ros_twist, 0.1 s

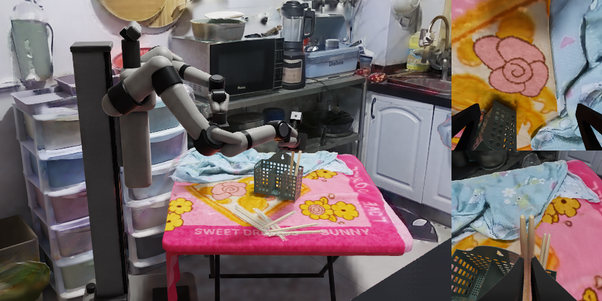R 575 58 214, 31 81 -50, 92 -38 -5, 6. L 303 180 189, -1 1 -100, -1 100 1, 89. Camera 37 -1744 871, 14 93 -34, 99 -15 0

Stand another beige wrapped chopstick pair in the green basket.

right_twist: {linear: {x: -0.009, y: -0.004, z: -0.039}, angular: {x: 0.00, y: 0.05, z: 0.00}}
right_gripper: {position: 0.000}
left_twist: {linear: {x: 0.000, y: 0.000, z: 0.000}, angular: {x: 0.00, y: 0.00, z: 0.00}}
left_gripper: {position: 0.089}
